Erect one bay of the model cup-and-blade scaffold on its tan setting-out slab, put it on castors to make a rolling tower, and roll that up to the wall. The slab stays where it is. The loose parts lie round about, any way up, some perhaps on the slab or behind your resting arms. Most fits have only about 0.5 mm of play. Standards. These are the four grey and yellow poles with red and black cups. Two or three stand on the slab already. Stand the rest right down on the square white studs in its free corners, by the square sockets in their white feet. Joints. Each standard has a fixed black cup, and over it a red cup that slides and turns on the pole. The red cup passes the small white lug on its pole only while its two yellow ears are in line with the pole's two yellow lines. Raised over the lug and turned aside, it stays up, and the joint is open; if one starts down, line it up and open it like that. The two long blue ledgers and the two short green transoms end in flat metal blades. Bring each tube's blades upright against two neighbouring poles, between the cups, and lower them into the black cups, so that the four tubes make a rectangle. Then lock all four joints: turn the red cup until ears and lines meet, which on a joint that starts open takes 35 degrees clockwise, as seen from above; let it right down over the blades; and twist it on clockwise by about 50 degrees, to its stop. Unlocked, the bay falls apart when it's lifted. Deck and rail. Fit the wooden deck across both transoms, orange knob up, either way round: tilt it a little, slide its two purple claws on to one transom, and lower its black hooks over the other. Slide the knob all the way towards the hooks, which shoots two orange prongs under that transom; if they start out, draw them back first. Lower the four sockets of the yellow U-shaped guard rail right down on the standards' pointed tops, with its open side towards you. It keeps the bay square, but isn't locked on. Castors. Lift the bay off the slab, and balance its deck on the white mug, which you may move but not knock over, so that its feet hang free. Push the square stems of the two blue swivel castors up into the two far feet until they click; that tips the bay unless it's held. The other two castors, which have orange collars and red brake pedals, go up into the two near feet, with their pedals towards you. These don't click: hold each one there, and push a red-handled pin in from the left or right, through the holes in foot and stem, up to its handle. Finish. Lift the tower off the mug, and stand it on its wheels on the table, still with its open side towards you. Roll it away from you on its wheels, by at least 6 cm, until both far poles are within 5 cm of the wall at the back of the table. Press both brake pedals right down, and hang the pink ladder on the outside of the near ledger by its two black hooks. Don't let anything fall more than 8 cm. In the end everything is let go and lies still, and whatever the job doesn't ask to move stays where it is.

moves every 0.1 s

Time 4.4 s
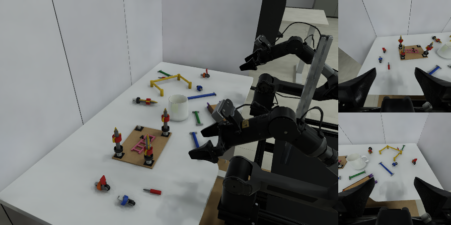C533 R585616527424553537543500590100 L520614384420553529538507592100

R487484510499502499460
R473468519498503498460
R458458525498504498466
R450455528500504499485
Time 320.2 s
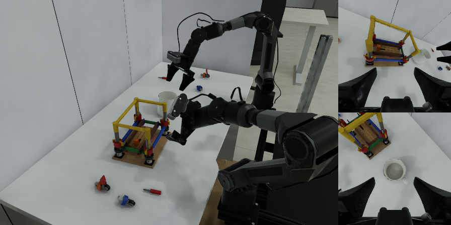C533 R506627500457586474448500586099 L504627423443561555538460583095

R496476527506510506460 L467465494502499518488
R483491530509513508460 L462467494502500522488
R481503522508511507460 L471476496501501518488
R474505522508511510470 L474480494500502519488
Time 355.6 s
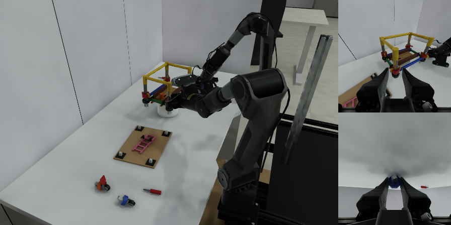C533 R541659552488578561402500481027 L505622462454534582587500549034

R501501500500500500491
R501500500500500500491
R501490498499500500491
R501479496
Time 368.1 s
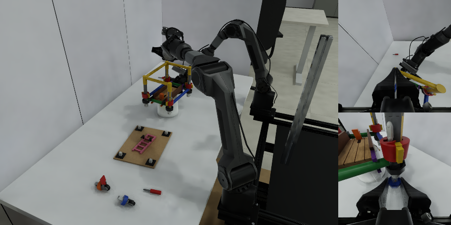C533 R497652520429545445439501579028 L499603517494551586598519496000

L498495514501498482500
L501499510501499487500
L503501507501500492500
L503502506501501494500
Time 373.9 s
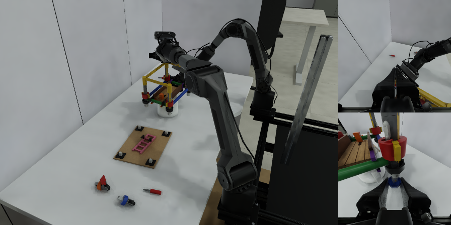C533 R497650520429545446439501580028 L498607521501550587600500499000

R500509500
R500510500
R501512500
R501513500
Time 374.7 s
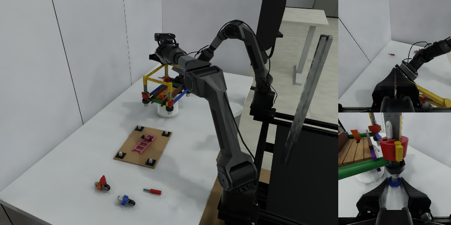C533 R496652520428543445439500579028 L498609521501551586600500499000

R503510500 L500495500
R503510499 L500496500
R503510500 L500496500
R503509500 L500496500
R503508500 L499495500
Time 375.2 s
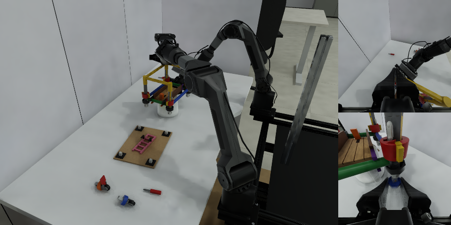C533 R496653520428543445439500579028 L498609521502552586600500498000

R502507500 L499495500
R502506500 L499495500
R502505500 L499495500
R502504501 L499496500
R502504501 L499496500
R501504501 L499496500
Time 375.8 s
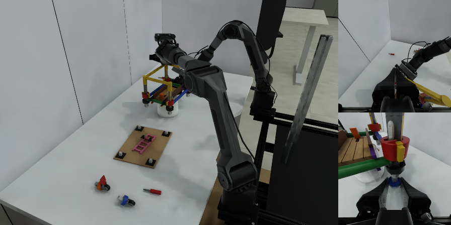C533 R496653520429543445439501579028 L498609521502552586600500498000

R501504500 L499496500
R501503500 L499497500
L500497500
L500497500
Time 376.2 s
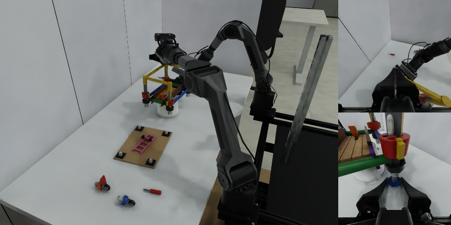C533 R496654520429544445439501580028 L498609521501551586600500499000

L500498500
hold
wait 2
L502486499500500502500
L504472498501501504500
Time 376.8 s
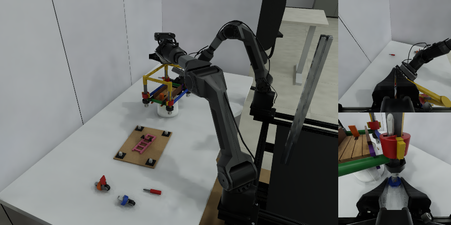C533 R496654520429544445439501579028 L498607521500551586600501499000

L507472495501503512540
L510479491502505518540
L511489488501505523540
L510497488501505525540
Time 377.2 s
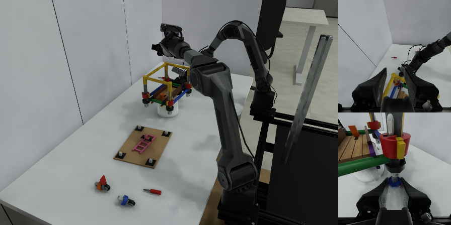C533 R496654520429544445439501579028 L501599518495548588598518496052

L509500487501505525540
L509500486501505526539
L509499484501505526522
L509499483501505526508
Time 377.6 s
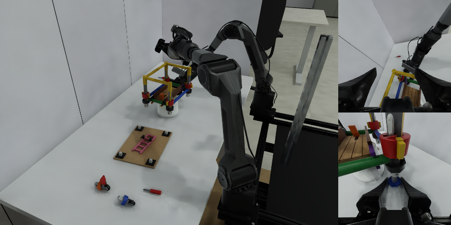C533 R496654520429544445439501579028 L504599513488544589589544490098

L509500481500505526500
L510500481500504526500
L510501480500504526500
L510501479499504526500
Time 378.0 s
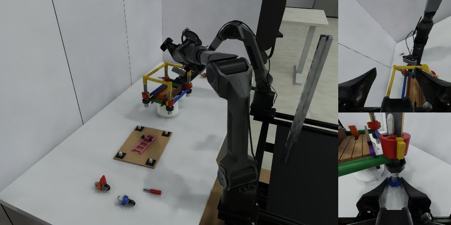C533 R496654520429544445439501579028 L507598506481540590573567486098

L510502478499505526500
L510502477499505525500
L510503476499505526500
L511504475499504525500
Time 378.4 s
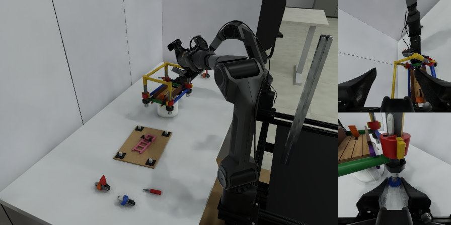C533 R496654520429544445439501579028 L510598497475535590551584482098

L511504475499504524500
L511504474499505525500
L511504474498505526500
L512505473498505526500
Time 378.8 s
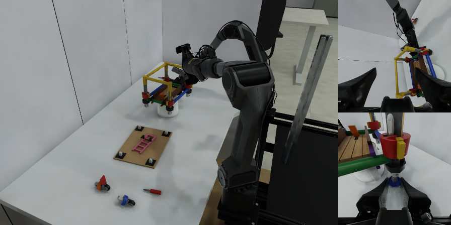C533 R496654520429544445439501579028 L513599489472529591529593479098

L512509473498504526500
L511513472499503524500
L507525481499502518500
L504535489500502512500
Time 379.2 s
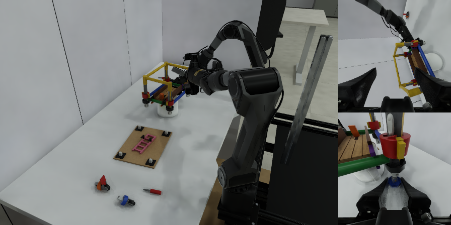C533 R496654520429544445439501579028 L516605479468523592501597477098

L503540495500502508500
L503532499500502504500
L502534501
L501539503
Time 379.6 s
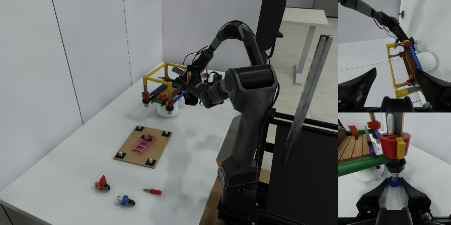C533 R496654520429544445439501579028 L517615478468520593496597478098

L500544503
L501536502
L501530501
L501527501
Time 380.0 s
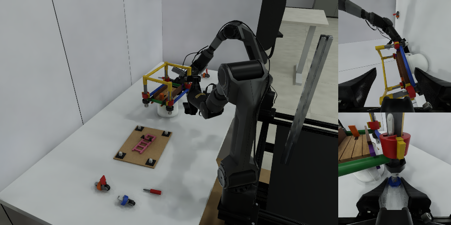C533 R496654520429544445439501579028 L517625478468520593496597478098

L500527501
L501524501
L501521501
L501518500
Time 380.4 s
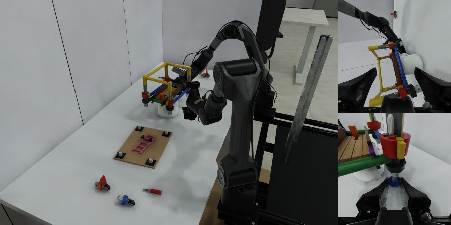C533 R496654520429544445439501579028 L517631478468520593496597478098

L501517500
L502517500
L502517500
L502517500
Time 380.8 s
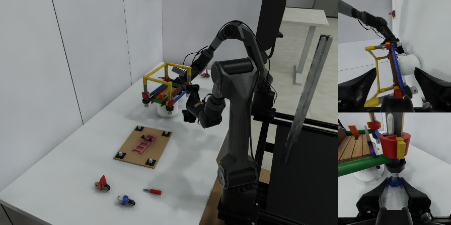C533 R496654520429544445439501579028 L517634478467519593495597478098

L502513500
L502511500
L502509500
L502508500
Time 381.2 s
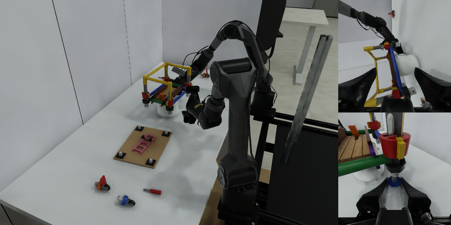C533 R496654520429544445439501579028 L517635478467519593495597478098

L502508499
L502508499
L501507500
L501504500
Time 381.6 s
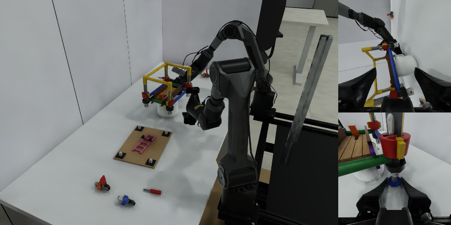C533 R496654520429544445439501579028 L517636478468521593496597477098

L500502500
hold
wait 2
R498500501500499500490
hold
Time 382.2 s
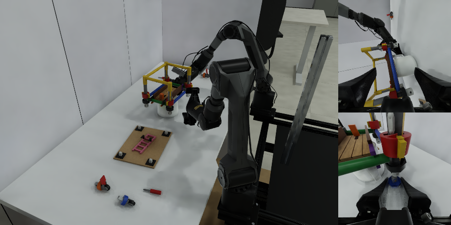C533 R497655520429545445439501579028 L517637478469521593496597477098

R498499501
R497497501
R497497501
R498497501
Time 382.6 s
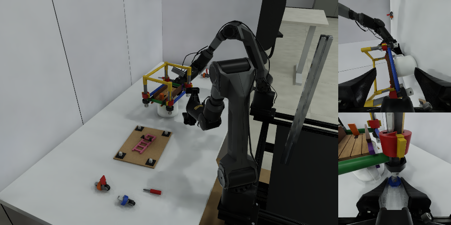C533 R496655520430545445438501579028 L517637478468521593496597477098

R499498500
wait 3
R499497500
R499496501499500500490
R499496501
R500497500
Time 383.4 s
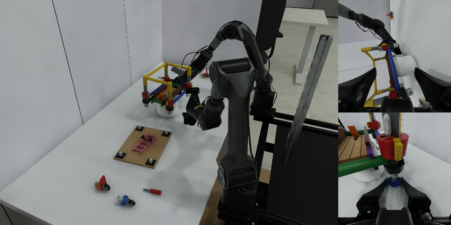C533 R496654520430545445439501579028 L517637478469521593496597477098

R500498501
R500498501
R500498501
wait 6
R500497500 L498486504500499495500
R500496500 L496472508500498491500
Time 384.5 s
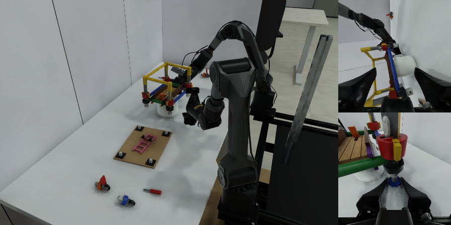C533 R496654520430545444439502579028 L517637478469522592497597476098

R500494500 L495459512500497488500
R500495500 L495464511501498490500
R500495500 L494464510501497489500
R500494500 L494461510501497487500
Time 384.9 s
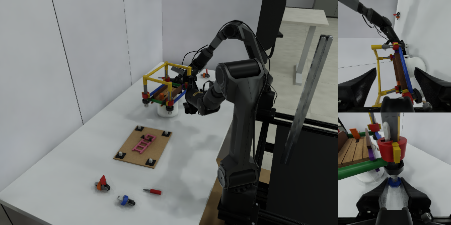C533 R496653520430545444438502579028 L516625482470526592509597476099

R499493500 L493454512501496486500
R499494500 L494463509501497489500
R499495500 L495463509501497488500
R499496501 L495461510501497486500
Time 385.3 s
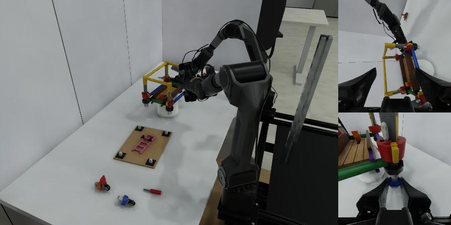C533 R496652520430545444438502579028 L514614486470530591522595476099

R499497501 L494454512501497484500
R499497500 L496464508501497487500
R499497500 L496472513502498484460
R499497501 L496476518502498480460
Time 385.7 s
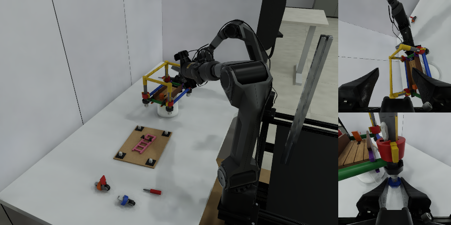C533 R496651520430545444438502579028 L512604490471533590537590479075

R499498500 L494481524503497476460
L494489526502497474460
L494495526501497473460
L494496525501497472464
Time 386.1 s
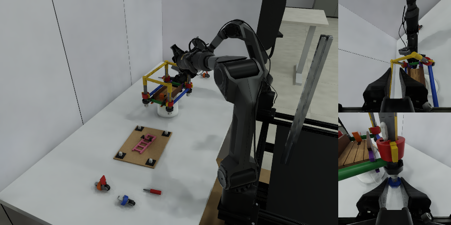C533 R496651520430545444438502579028 L509601499476538589560578483011

L493495524501497472480
L493495523501496473500
L492496521500496473500
L492497519500495473500
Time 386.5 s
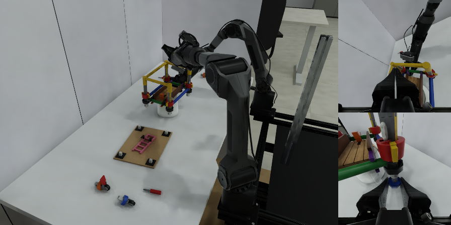C533 R496651520430545444438502579028 L505601506482543588579560487000

L492498518499495474500
L492497518499495474500
L492496520500495474500
L493495520500496475500
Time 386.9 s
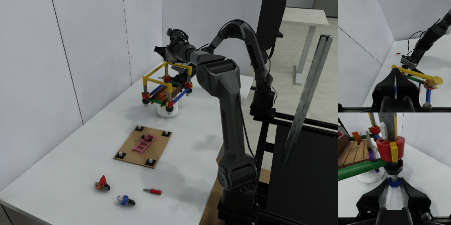C533 R496651520430545444438502579028 L501602512488548587594534494000

L494495521501496475500
L496495520501497475500
L499495514501498482500
L501499509501500487500
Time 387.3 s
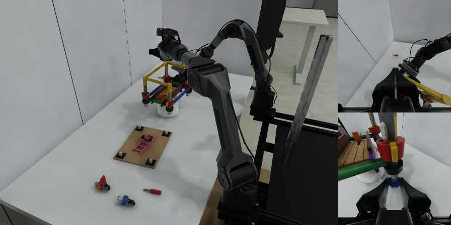C533 R496651520430545444438502579028 L497604519495551586600509501000

L503501506501500491500
L503501506502501493500
L503501505502501494500
L503498504502501496500
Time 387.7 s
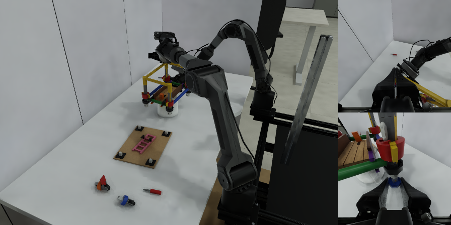C533 R496651520430545444438502579028 L496607520498551586600502502000

L503497502502501498500
L503498502
L503501501
L503501501
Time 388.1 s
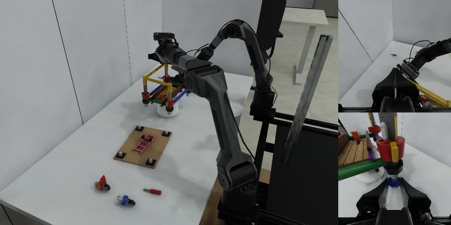C533 R496651521430545445439501579028 L496608521498550587600501502000

L503500500
L504499500
L504499499
L504499499
L504500499
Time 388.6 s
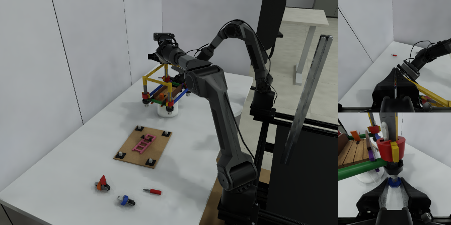C533 R496651521430545445439501579028 L496608521498549587600501502000

L504500499
L504499499
L503500499
L503500499
L502500500
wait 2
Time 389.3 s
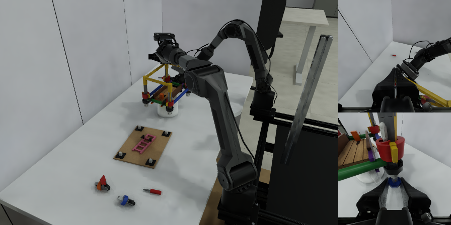C533 R496651521430545445439501579028 L497608521498549587600500502000

hold
R500496500
R500494500
R500494500
R500491500 L501501500
R500488500 L501503500
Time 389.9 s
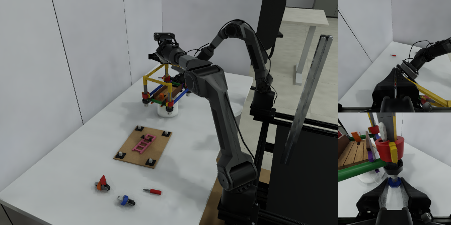C533 R496651520430545444439503579028 L497607521499549587600500501000

R499488500 L501504500
R499490500 L500506501
R498491500 L500507501
R498492501 L500507500
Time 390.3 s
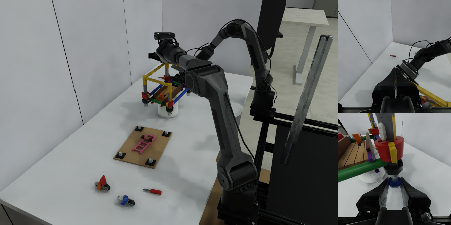C533 R497650520431546444439503579028 L497606521499549587600501501000

R498492501 L500507500
R498493501 L500506500
R498494500 L500504500
R498495500 L500504500
R498495500 L500504500
R498495501 L500504500
R498495501 L500504500
R498495500 L500504500
R498495500 L500504500
R498496500 L500503500
R498496500 L500503500
R499497500 L500503501
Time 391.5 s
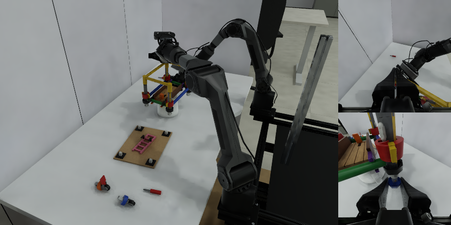C533 R497650521430546445439503579028 L497606521499548587600500501000

R499497500 L501503501
R499497500 L501503501
R499497500 L501503501
R499498500 L501503500
R500498500 L501503500
R500498500 L501503501
L501502500
L501502500
L500502500
L500502500
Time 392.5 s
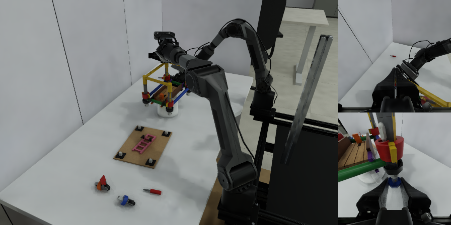C533 R496650521430546445439502579028 L497606521498548588600500502000

hold
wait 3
R500503499
R500507499
R500509499
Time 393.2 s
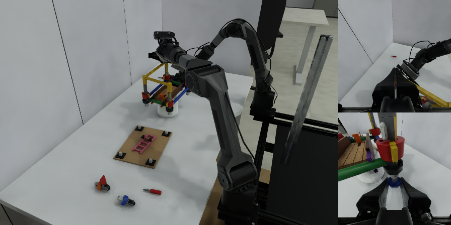C533 R496649521430545445439500579028 L497606521498548588600501502000

R500512499
R501515499
R501517499
R502518499
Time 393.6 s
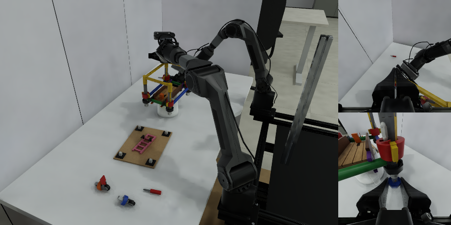C533 R495650521429543445439500579028 L497606521498548588600501502000

R503516499499500497490
R503515499499500497490
R504515499499500496490
R504515499499500496490
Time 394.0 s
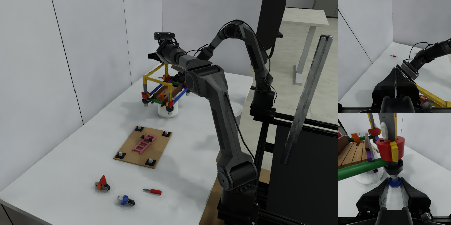C533 R495650521428543445439499579028 L497607521498548587600500502000

R504515499499500496490
R504513500500500496490
R503511500501500496490 L499497500
R503510501501501497490 L499496500
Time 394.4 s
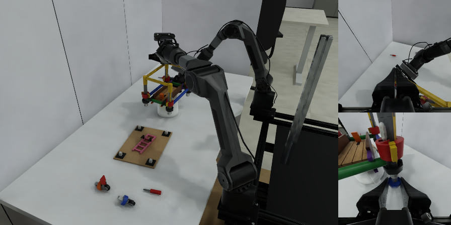C533 R495651520429542444438501579028 L497608521499549587600500502000

R502509501 L499496500
R502508501 L499495500
R502507501 L499495500
R502505501 L499494500
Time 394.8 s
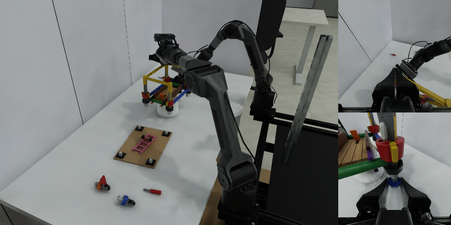C533 R496652521429543444439501579028 L497609521499550586600500501000

R502504501 L499494500
R501503500 L498494501
R501502500 L498494501
R501502500 L499494501
R501502500 L498494500
L499494500
L499494500
L501481498501500502500
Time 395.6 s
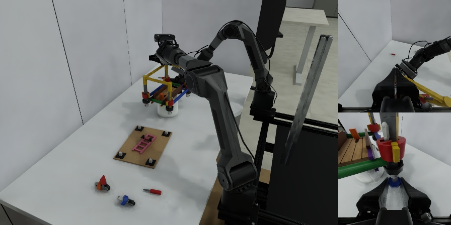C533 R496653521429544445439501579028 L498609521500551586600500501000

L502468496501501505500
L506471489501502512500
L510478482501504519500
L511486478502505524500
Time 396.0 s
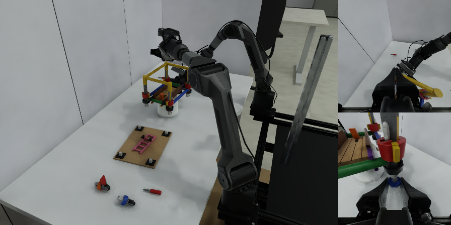C533 R496653521429544445439501579028 L499604518497552586600510498000

L510492478502505526500
L509493478502505527500
L508492478502505527500
L508491477502505527500
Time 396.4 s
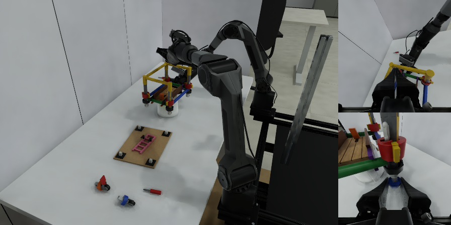C533 R496653521429544445439501579028 L503604510489550586592537490000

L508491477502504526500
L509491477502504526500
L509491478502505526500
L509492478502505527540
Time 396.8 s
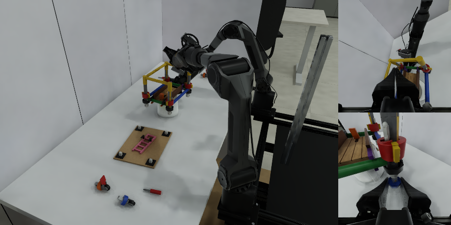C533 R496653521429544445439501579028 L506604503481547586578561484000

L508493478502505527540
L509495477503505526540
L509497477503505526540
L509502477503505526540
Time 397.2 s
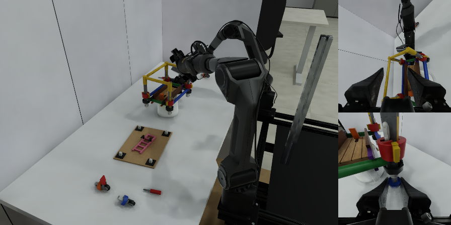C533 R496653521429544445439501579028 L510605494474540588553582478068

L509506478503505526539
L508516480503505525523
L508523482503505523508
L507520486503504518500
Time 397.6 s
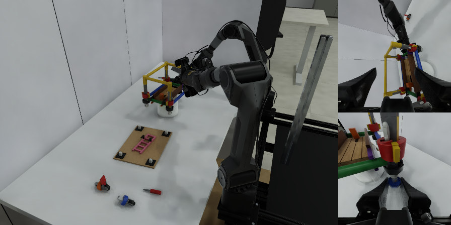C533 R496653521429544445439501579028 L513613487471533590529593475098

L506522488503503516500
L506526490503503515500
L506532490502503514500
L505527493502502511500
